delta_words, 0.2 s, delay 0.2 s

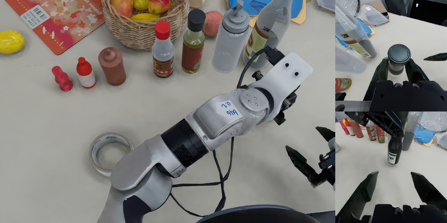R 260 587 178, -45 43 78, 87 0 49, 69. L 222 538 264, 65 57 51, 61 1 -79, 30. Camera 668, 0 93 38, 100 0 0

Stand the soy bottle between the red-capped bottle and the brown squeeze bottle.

R right 0 open 1 L right 3 up 7 tipright 1 close 8
